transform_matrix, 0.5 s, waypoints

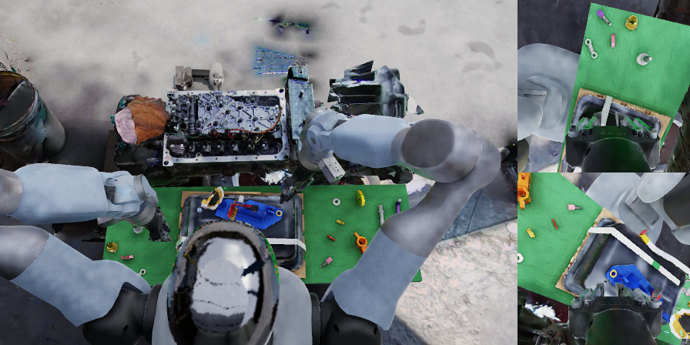R 343 -107 632, -30 28 -91, -51 76 40, 22. L 223 219 616, -6 -17 -98, 94 32 -11, 27. Camera -28 -38 1726, 38 1 -92, 6 -100 1
right matrix: -0.808 -0.509 -0.295 0.343 -0.583 0.762 0.283 -0.107 0.081 0.401 -0.913 0.632; gripper: 0.022
left matrix: -0.330 0.942 -0.062 0.223 0.933 0.316 -0.172 0.219 -0.143 -0.115 -0.983 0.616; gripper: 0.027

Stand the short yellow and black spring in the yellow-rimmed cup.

right matrix: -0.491 -0.844 -0.216 0.341 -0.833 0.527 -0.167 -0.223 0.255 0.098 -0.962 0.574; gripper: 0.023
left matrix: -0.572 0.783 -0.243 0.171 0.761 0.618 0.199 0.272 0.306 -0.071 -0.949 0.565
